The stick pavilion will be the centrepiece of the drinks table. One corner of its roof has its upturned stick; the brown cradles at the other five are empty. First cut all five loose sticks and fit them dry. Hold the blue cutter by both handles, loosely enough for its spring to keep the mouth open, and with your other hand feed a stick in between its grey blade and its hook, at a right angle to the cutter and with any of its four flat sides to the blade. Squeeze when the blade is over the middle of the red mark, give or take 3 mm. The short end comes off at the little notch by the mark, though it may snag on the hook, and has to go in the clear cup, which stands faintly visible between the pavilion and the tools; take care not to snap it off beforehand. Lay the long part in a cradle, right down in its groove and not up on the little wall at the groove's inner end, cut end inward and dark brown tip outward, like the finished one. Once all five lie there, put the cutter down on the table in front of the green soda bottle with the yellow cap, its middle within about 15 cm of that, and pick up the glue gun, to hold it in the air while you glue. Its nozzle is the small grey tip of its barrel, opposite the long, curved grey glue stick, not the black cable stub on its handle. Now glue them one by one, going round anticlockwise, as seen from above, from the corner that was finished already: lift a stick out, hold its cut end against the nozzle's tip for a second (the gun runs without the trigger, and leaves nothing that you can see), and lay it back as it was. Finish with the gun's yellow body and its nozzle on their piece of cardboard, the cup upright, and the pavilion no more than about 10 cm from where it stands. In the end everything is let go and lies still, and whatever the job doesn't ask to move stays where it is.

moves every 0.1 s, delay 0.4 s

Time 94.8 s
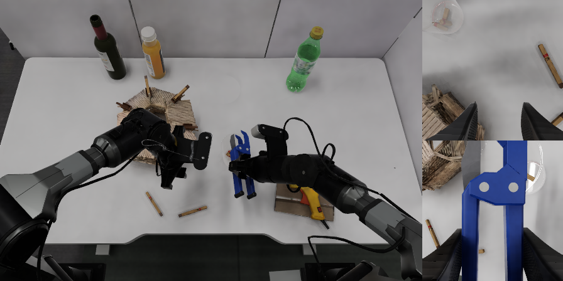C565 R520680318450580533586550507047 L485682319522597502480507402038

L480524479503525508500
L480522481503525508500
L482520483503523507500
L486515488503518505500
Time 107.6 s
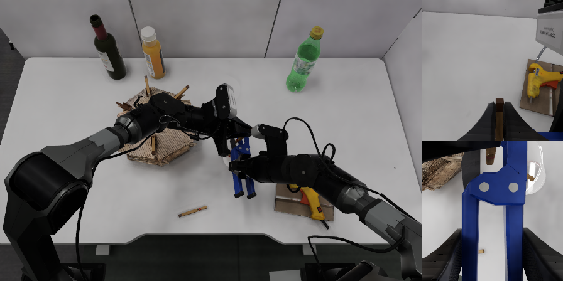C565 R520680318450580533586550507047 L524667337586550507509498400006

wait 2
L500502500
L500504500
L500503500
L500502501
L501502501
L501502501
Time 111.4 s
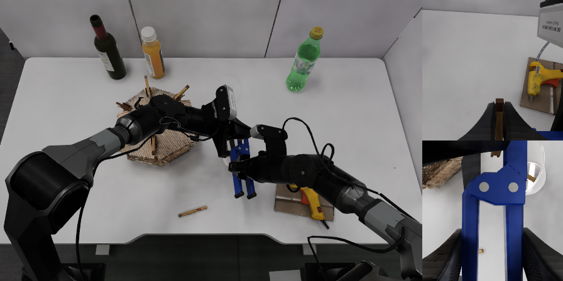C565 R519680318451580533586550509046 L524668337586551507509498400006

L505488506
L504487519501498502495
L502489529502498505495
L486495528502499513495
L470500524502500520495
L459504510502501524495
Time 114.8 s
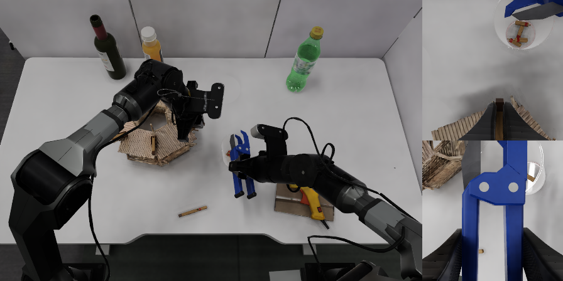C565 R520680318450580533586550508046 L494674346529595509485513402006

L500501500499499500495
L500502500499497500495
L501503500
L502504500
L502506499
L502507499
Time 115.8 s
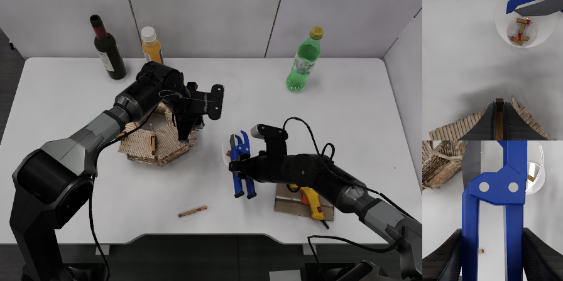C565 R520680318450580533586550508046 L494676346528596509486513402006

L499501500
L498501500
L498501500
hold
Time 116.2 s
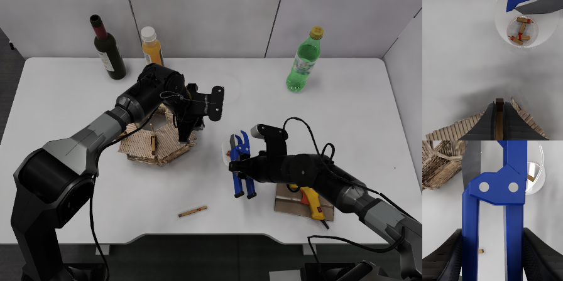C565 R520680318450580533586550508046 L494678346528596509486513402006

hold
hold
R498500500500502501500 L499499500500499500516
R497501500500503502500 L500499500500500500516
R497501500500504503500 L500498499500500500511
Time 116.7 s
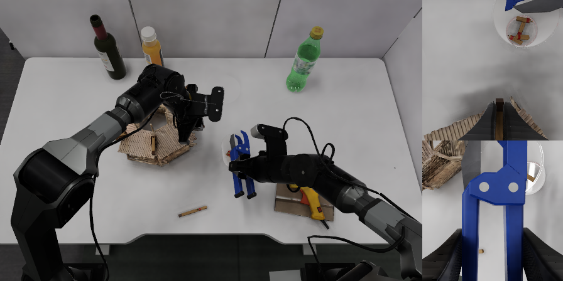C565 R520680318450580533586550508046 L494678346528596509486513402006

R497502501501504504500 L501498499
R498503500501503503500 L500490498500499499500
R499502500 L500482498
L506479490498494495500
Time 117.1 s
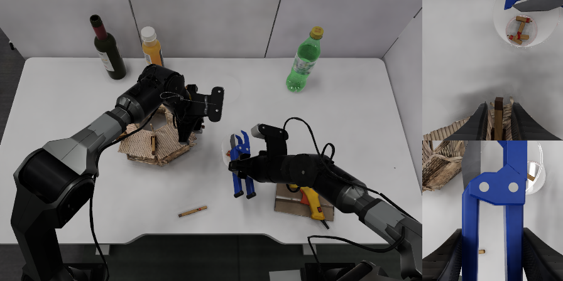C565 R519680319450580533586551506046 L494678346528596509486513402021

L514477482497489492500
R500502499 L513484471493485491506
L511492465491482492506
L501501462489481495506
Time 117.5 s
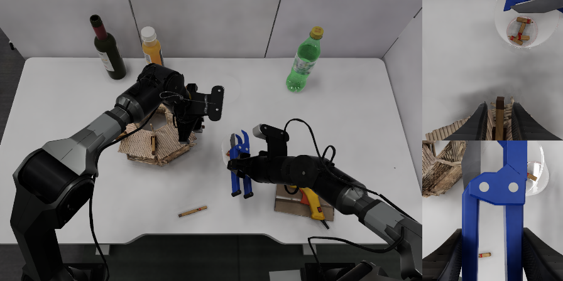C565 R519680319449578535584554502046 L494677346528596509487513402021

L493507461488481498500
L494506472492487499500
L491509473493489502500
L489512472494490503500
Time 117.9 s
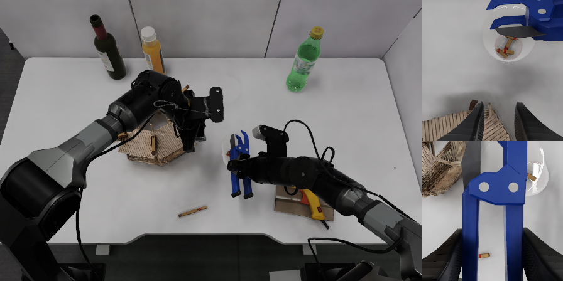C565 R519681319449578535584554503046 L496673337533594507505506400027

L486515469493490505500
L486519468495493507506
L487520468497495508506
L488521468498496508500
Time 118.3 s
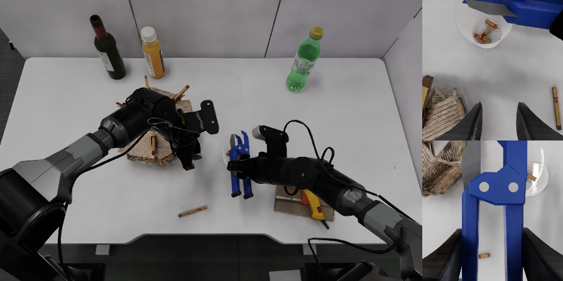C565 R519681319449578535584554503046 L492677327531595502520496402029

L495522469500499508500
L502523468503501508500
L506522469504503507500
L505521472504502507505
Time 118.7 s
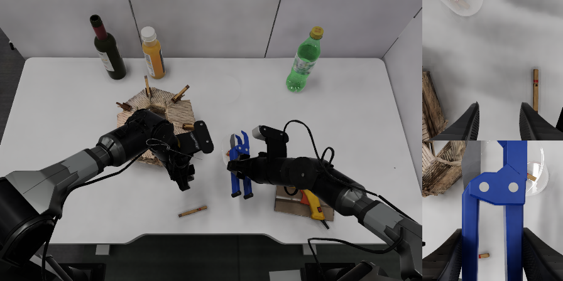C565 R519681319449578535584554503046 L486684316523597498529491405035

L503519477503501506505
L502517481503501505500
L501516484502501505500
L501512489501501504500
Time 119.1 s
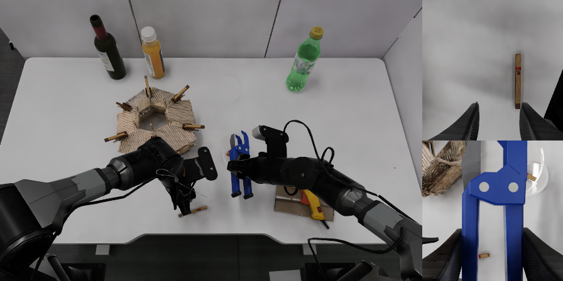C565 R519681319449578535584554503046 L486692305513599499528495404036

L496509494500499504500
L493508497500499503500
L492507498499499503500
L492507498499499503500
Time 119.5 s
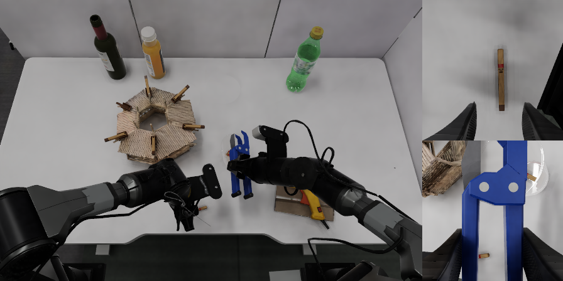C565 R519681319449578535584554503046 L487697299508600501528499404039

L492507499499498504500
L491507499499498504500
L491506499499498504500
L492505499499499503500
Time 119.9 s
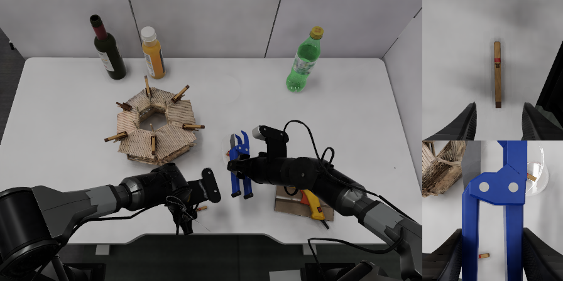C565 R519681319449578535584554503047 L485699297505600501528499404039

L494503500
L496503500
L497502500
L497502500
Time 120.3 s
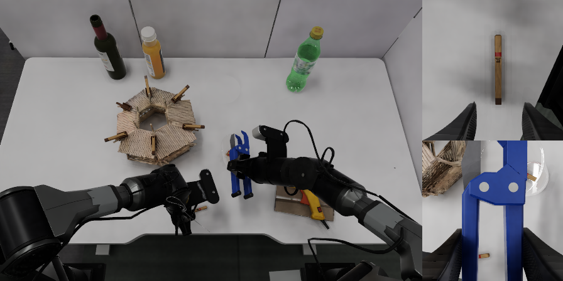C565 R519681319449578535584554503047 L483701297503600500530499405039

L497502500
L497502500
hold
hold
hold
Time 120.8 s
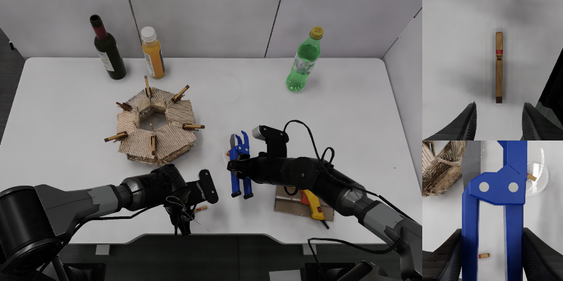C565 R519681319449578535584554503047 L483701297503600500530499405039

hold
L499507499500499500490
L499513498500498500490
L499515498500498500495
L502513499501499499494
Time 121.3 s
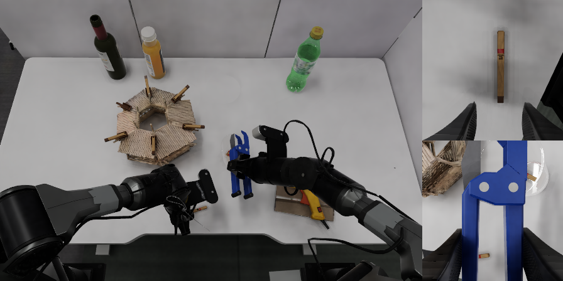C565 R519681319449578535584554503047 L483702297502600500530500405039

L503510500501499499494
L503509501
L502508501
L502508501
